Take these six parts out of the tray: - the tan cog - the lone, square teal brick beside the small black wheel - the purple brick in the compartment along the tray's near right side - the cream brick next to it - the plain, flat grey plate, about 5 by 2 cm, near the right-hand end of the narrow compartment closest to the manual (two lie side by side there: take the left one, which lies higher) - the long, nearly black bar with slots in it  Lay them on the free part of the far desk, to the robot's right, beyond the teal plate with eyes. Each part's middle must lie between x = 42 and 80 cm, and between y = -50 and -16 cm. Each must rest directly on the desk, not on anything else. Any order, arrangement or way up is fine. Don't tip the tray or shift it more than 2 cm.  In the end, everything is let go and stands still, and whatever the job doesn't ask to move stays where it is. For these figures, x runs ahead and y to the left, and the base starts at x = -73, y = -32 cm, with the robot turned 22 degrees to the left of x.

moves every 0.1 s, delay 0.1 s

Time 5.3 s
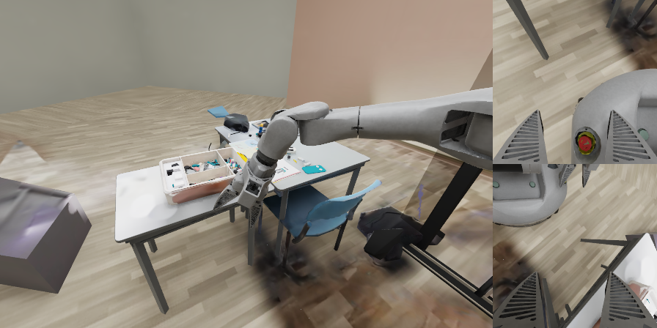C531 R493623367467594510408465520119e592536313 L440705291501594535600499498119e431594189 E500530

R578482520505500484500e517465490
R567481515504500487500e514471490
R553483511503500490500e511477491
R539486508502500492500e507483493
R523491505501500495500e504490496
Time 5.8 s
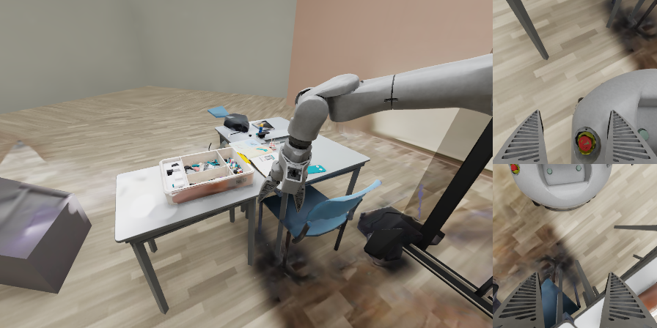C531 R527617374491598515402488518119e599521308 L440705291501594535600499498119e431594189 E500530

R509495503e502495498
R503498500
hold
hold
hold
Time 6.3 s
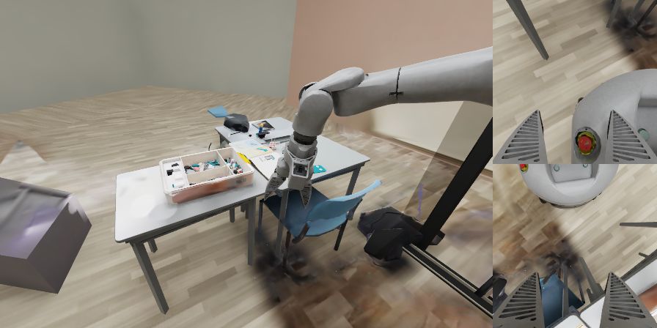C531 R531615375493598516402491518119e599519308 L440705291501594535600499498119e431594189 E500530

hold
B505499503
B510498506
B515497508
B519496509
B521495510
B522495510
B522495510
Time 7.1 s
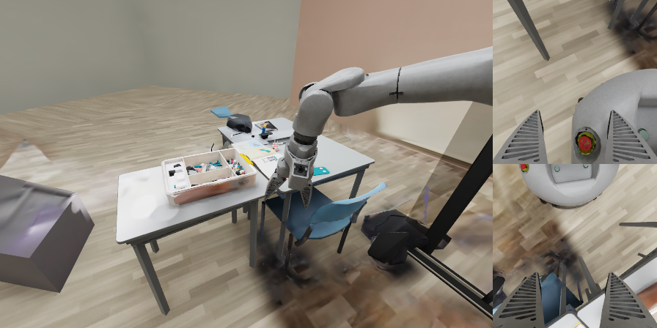C530 R532609378493599516402491517119e600513311 L441700294501594535600499499119e433588191 E500530

B522495510
B522495510
B522494510
B522494510
B522494510
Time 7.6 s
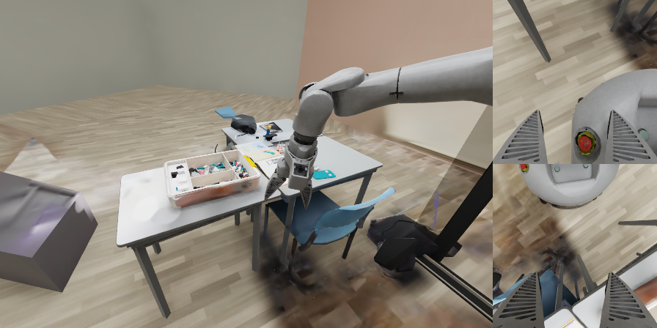C531 R532617375494599516402491518119e599521307 L440707291502594535600499498119e431596189 E500530

B522494510
B522494510
B522495510
B522495510
B522495510
